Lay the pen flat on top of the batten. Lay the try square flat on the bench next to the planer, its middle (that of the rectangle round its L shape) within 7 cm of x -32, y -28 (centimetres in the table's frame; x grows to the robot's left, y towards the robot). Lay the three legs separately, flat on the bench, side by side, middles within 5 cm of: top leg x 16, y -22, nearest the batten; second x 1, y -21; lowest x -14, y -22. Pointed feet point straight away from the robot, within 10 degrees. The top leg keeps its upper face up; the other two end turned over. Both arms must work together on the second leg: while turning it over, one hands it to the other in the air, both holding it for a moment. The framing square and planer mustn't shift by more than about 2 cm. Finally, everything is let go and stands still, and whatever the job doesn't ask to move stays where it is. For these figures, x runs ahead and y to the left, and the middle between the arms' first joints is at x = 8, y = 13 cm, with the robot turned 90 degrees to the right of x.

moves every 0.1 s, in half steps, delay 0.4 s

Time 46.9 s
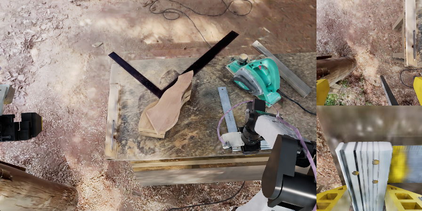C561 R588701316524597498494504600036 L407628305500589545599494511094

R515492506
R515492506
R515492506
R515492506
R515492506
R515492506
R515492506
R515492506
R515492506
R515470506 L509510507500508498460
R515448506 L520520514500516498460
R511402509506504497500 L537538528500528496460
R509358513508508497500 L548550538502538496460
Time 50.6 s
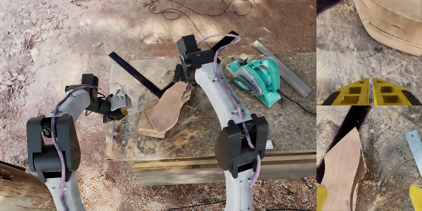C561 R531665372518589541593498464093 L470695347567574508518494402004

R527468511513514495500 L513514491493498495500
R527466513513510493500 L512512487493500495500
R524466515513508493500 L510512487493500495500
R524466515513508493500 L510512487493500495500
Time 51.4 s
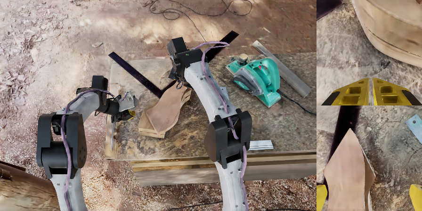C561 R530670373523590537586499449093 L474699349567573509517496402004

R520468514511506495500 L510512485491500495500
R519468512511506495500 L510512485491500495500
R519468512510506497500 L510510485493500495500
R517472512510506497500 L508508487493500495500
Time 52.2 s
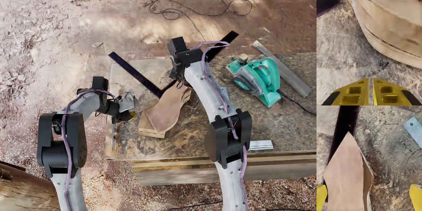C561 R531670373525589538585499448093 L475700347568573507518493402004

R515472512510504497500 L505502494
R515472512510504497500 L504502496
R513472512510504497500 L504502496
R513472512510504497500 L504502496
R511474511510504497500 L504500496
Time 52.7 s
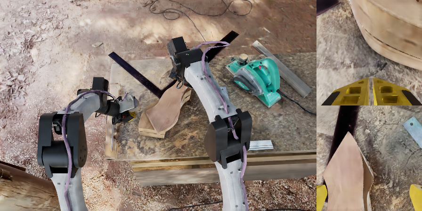C561 R531670373525589538585498447093 L475700347569572507518493402004

R511474511510504499500 L504500496
R511474511508502499500 L502500496
R511474511508502499500 L502500496
R509474511508502499500 L502500496
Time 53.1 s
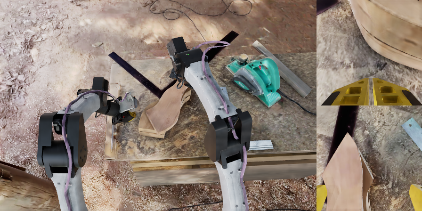C561 R531670373526589538585498447093 L475700347569572507518492402004

R509474511508502499500 L515502496
R509474511508502499500 L525502495
R509476509508502499500 L535504494
R509476509508502499500 L538504498
R509478507508502499500 L538500502
R509478507508502499500 L538496504
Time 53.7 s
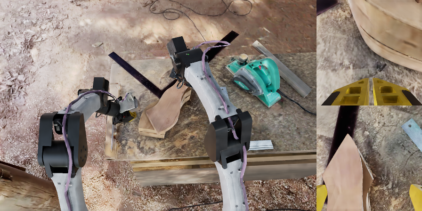C561 R531669373526589538585498447093 L477701347569572506518491402004

R509478509508502499500 L538496504
R509478507506502499500 L548494501
R509480507506502499500 L559490497506502503500
R509480507506502499500 L569486496508504501500
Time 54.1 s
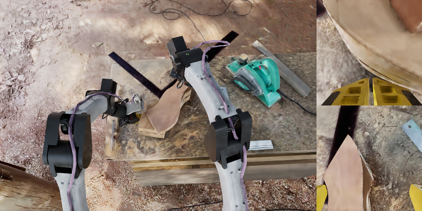C561 R531669373526589539585498447093 L482702345570572504517489402004

R509480507506502499500 L571486494508506503500
R509480507506502499500 L500500500500500500500
R509480507506502499500 L500500500500500500500
R509480507506502499500 L496500502
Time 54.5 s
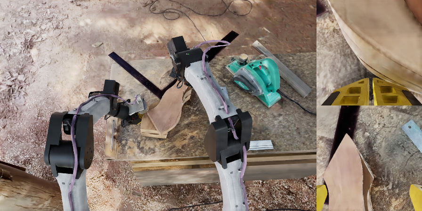C561 R531669373526588539585498447093 L485703345570571505520487403004

R509480507506502499500
R507482505506502499500
R506486505
R502488502
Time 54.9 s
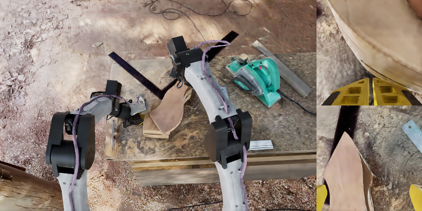C561 R531669374526588539585498447093 L486703345570571504520487403004

R500488502
R500488502
R500488502 L504490500
R500488502 L506482501
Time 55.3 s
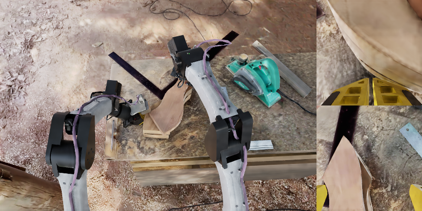C561 R532668374527588540584498446093 L486703345570571504520487403004

R500488502 L512480501
R500488502 L518480504504500498500
R500488502 L526478505
R500488502 L534476506506502497500
R500490502 L540474505506502497500
R500490500 L548472503508504497500
R500490500 L554470504511504495500
R500490500 L558468507513504495500
R500490498 L558466507513504493500
R500490500 L556464506513504493500
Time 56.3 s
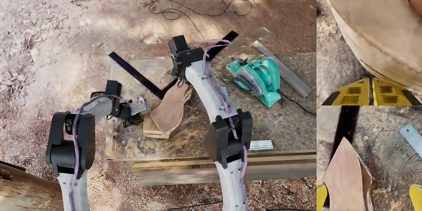C561 R532668374527587540584498446093 L487703345570571504520486403004

R500490500 L551462508513504493500
R500490498 L549462508513504491500
R500490498 L549460508515504492500
R500490500 L551458508515506492500
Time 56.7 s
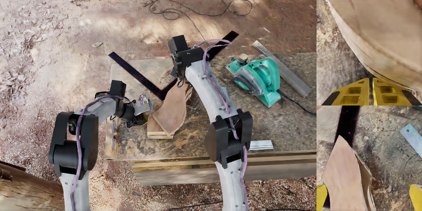C561 R532668374527587540584498446093 L490703345570572504519486403004

R500490498 L547458507515506492500
R500490498 L543458507515506492500
R500490498 L537458510515504492500
R500490498 L533458510515504492500
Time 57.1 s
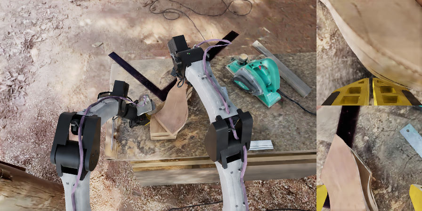C561 R532668374527587540584498446093 L493703345570571504519486403004

R500490498 L533460510515504492500
R500490498 L533458510515504492500
R500490498 L533458510515504492500
R500490498 L533458510513504491500
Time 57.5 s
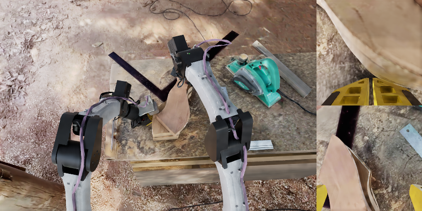C561 R532668374527587540584498446093 L494703344570571504519487403004

R500490498 L533458510513504491500
R500490498 L533458510513504491500
R500492498 L533458510513504491500
R500494500 L533458510513504491500
L531460510513504493500
R500504498 L527460509513504493500
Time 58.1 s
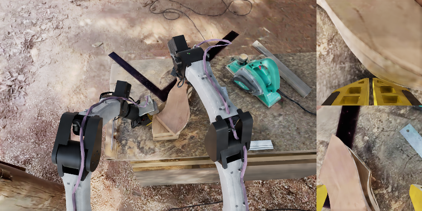C561 R532667374527587541584499446093 L494703344570571504519487403004

R500504498 L525460511513504493500
R500504498 L525460511513502493500
R500504498 L525460511513504493500
R500506498 L525460511513504493500
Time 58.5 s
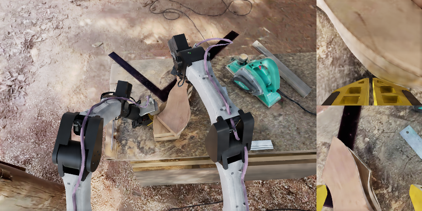C561 R532666374527587542584500446093 L495703344570571504518487403004

R500504498 L525460511513504493500
R500504498 L525460511513504493500
R500504498 L525462511513504493500
R500504498 L525460511513504493500
R500504498 L525460511513504493500
R500504498 L525462509513504493500
R500504498 L525460511513504493500
R494506499498496500500 L499452508513504493500
R488508501498490500500 L473442507513504493500
R481510504498486500500 L447430504513504493500
R475510503498482500500 L423424503511502493500
R473510505498480502500 L411428504510500497500
R467510504498478504500 L408434494506492503500
R461510504498476504500 L416436478504486504500
R455510503498474504500 L417434468501480506500
R460508499498478504500 L437450471501482506500
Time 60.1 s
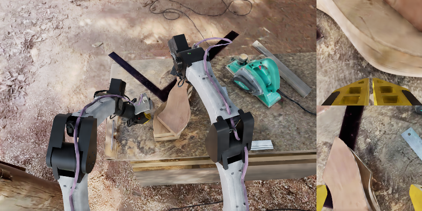C561 R532667375526586543586498450093 L487696345573568506517490402004

R462508500498478504500 L432458474499480508540
R464508500498480504500 L425464473495476509540
R464508502498478504500 L413460468493472509540
R466508500498482504500 L424466475495476509540
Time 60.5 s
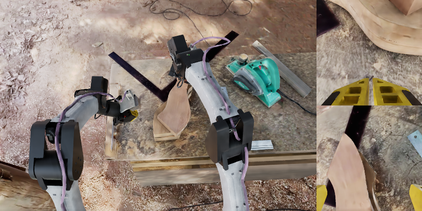C561 R529668376523587545590498457093 L476688343572568513524492403004

R468512498498484504500 L425466473495476511540
R470516499497486506500 L423468467492474513521
R470520497497486506500 L412466460490470513506
R472516499497488506500 L425470467492474513500
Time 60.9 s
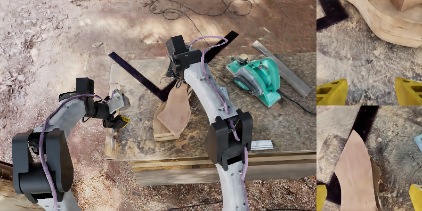C561 R527668377520587546593498463093 L466682340571568520534492406072

R474522499500490504500 L423470469492474513500
R476530499500490504500 L423472465491474511500
R476542497500492504500 L414468458489470511500
R476532499500492504500 L428474464491476511500
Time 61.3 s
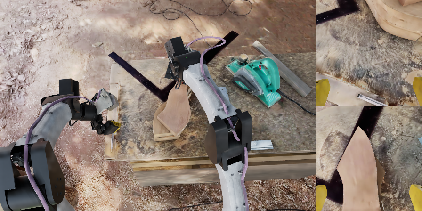C561 R526670377519587546594498466093 L456676337567569527544492411093

R476526501501492506500 L428472462491476511500
R475524503503492506500 L426472459491474511500
R478532501501494506500 L418466458490472513500
R478528501499494506500 L427466466492476513500
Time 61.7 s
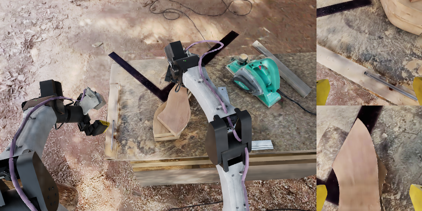C561 R526675376519587545594497467093 L446671335562571534555492417093

R478520501499494506500 L437468471494478513500
R478518501500494504500 L445470474495482511500
R478522498498494504500 L447472474495482511500
R480522496498494504500 L448470476495482511500
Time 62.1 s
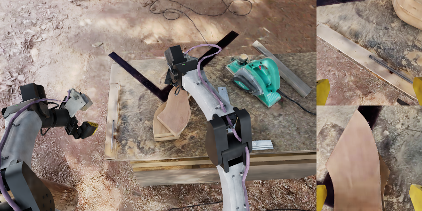C561 R526678376518587546594498467093 L437668330557573538564491423093

R480524496496494504500 L456472477497484512500
R480522496496494504500 L462476480497488512500
R480518496498494504500 L464478480497488510500
R480520496498494504500 L464478482497488510500
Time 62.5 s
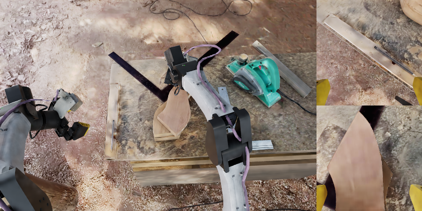C561 R526678377518586547594499467093 L431665329554574541568490428093

R480520496498494504500 L466480482497488510500
R480516496498494504500 L466478482497488512500
R478514498498494504500 L472480483497490512500
R480514496498494504500 L476482485497492512500
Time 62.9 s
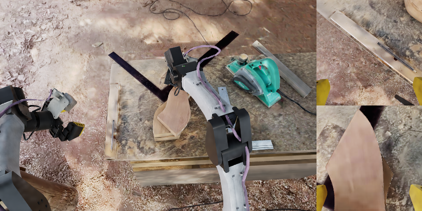C561 R526680377518586547594499467093 L428663328552574542571490430093

R480514496496494504500 L480484486497492510500
R480514496496494504500 L480486486497494510500
R480514496496494504500 L480488486497494510500
R480514496496494504500 L479486488499494510500
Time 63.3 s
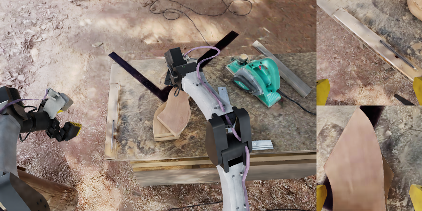C561 R526680377518586547594499467093 L426662327551575543572490432093

R480514496496494504500 L479488488499492510500
R482514496496494504500 L479488488499494510500
R486512496498494502500 L479488488499494510500
R492512497 L481488488499494510500
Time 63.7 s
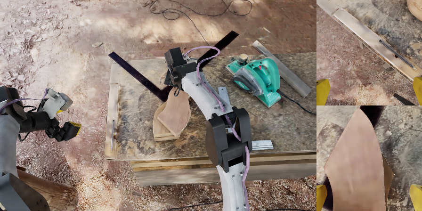C561 R525680377518586547594499467093 L426662327551575543572490432093

R498510500 L481488488499494510500
R498510498 L481488488499494510500
R500510498 L481488488499494510500
R498510498 L481488488499494510500
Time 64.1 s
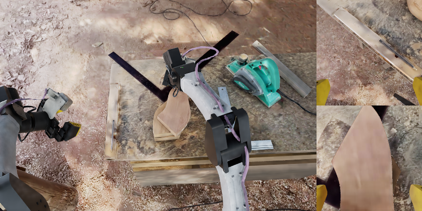C561 R523680376515587547595500469093 L426662327551575543573490432093

R500510498 L481488488499494510500
R500510498 L483490490499494508500
R500510498 L489492493499496506500
R500510498 L494498497
R500510498
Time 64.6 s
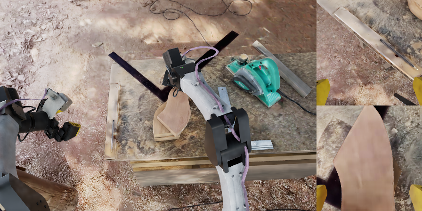C561 R523680376515587547595500469093 L425661326549576543574491433093

R500510498
R500512498
R500510498
R500506500
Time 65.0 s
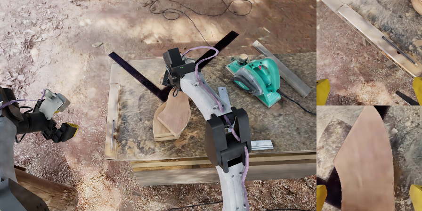C561 R523680376515587547595500469093 L424661325547577544574493434093

hold
hold
R500502500498500500460
R500504500498500500460
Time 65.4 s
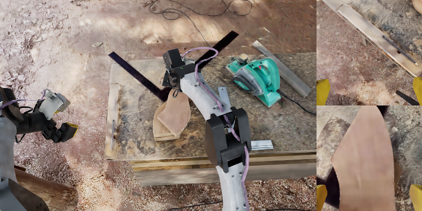C561 R523681376515587547595500470093 L424661325546577544575493434093

R500504500498500500460
R500502500500500500460
R500502500500502500460
R500502500500502500460
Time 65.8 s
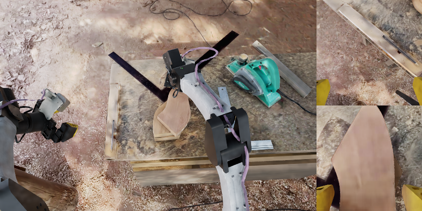C561 R523681376515587547595500470058 L424661325546577544575493434093

R500478500
R500454500
R489406493500500500490
R475362489502498500490
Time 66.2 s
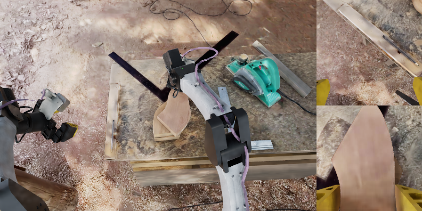C561 R523681376515587547595500470058 L424661325546577544575493434093

R429386456502488502490
R389440417498482500490
R365512382489476495490
R355526375493476495490
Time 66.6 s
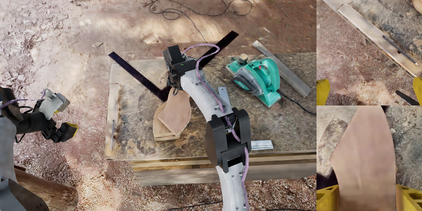C561 R522671376514587547596500471058 L424661325546577544575493434093

R361510392504480500490
R369488411513484506490
R372484425517486510490
R371492429519488510490
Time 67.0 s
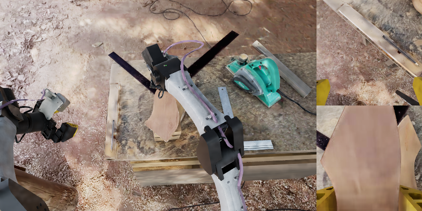C561 R500671360509590543599496487057 L424661325546577544575493434093

R414540456515494510490
R456588483513502508490
R493602509509508505490
R507584529511512505490
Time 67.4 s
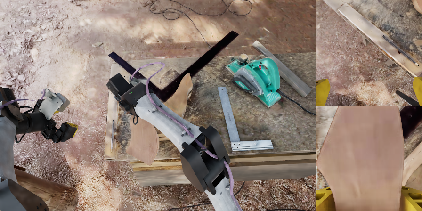C561 R476677343502590544600497503057 L424661325546577544575493434093

R498554536513510508490
R494536534513510508490
R495536530511508505490
R497544526512508503490
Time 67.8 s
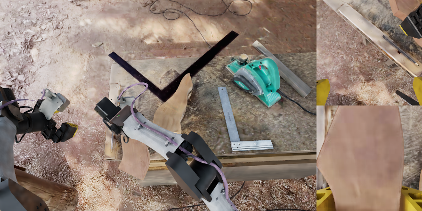C561 R471693336500590544600497507057 L424661325546577544575493434093

R499538524510508503490
R500528520508508503490
R502520518506508501524
R502516516506508501525
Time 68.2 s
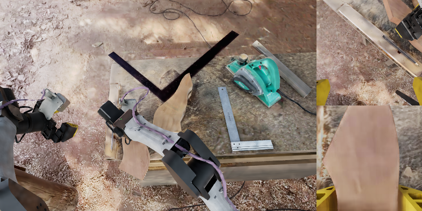C561 R471697337498589546600499506057 L424661325546577544575493434093

R502516516506508501522
R507518511502508498500
R511520509500508496500
R511522507500508496500
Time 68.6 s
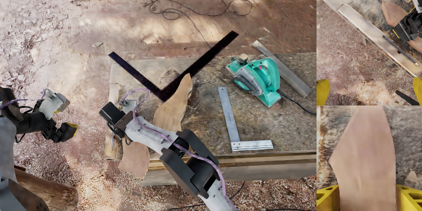C561 R470698339497588548600500506079 L424661325546577544575493434093

R511520507500508496500
R511520507500508496500
R511522507500508496500
R511520507500508496500
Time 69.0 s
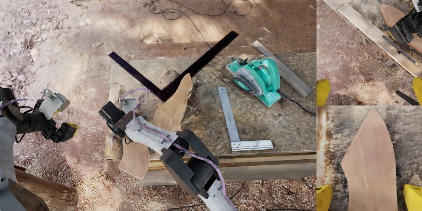C561 R470698339496587549600502505080 L424661325546577544575493434093

R513522508500508496500
R511520507500506496500
R511522507501506494500
R513522506501506494500
R513522506501506494500
R513522506501506494500
R513522506501506494500
R513522506501506494500
R514522504499506494500
R512516503498506496500
R506506503
R504498502
R502498502
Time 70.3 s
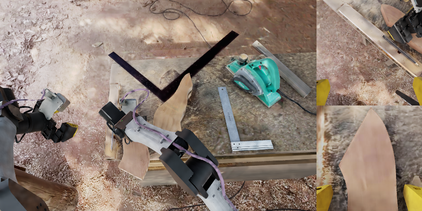C561 R470700340498587549600500504080 L424661325546577544575493434093

R502498502
hold
R504498502
R502498502
